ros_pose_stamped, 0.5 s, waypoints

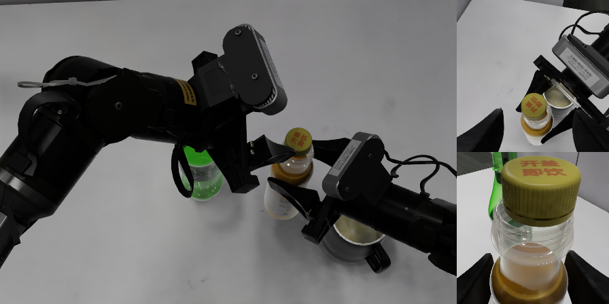R 300 -58 203, 54 77 -34, 82 -58 -1, 53. L 293 -25 335, 17 -70 -70, -97 -24 1, 55. Camera 21 29 940, 38 -1 -93, -3 -100 0
right_pose: {position: {x: 0.3003, y: -0.0576, z: 0.2031}, orientation: {x: -0.729, y: -0.376, z: -0.507, w: 0.265}}
right_gripper: {position: 0.0527}
left_pose: {position: {x: 0.2928, y: -0.0250, z: 0.3349}, orientation: {x: 0.726, y: -0.567, z: 0.304, w: 0.243}}
left_gripper: {position: 0.0546}

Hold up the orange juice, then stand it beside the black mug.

right_pose: {position: {x: 0.3000, y: -0.0573, z: 0.1543}, orientation: {x: -0.729, y: -0.375, z: -0.507, w: 0.265}}
right_gripper: {position: 0.0114}
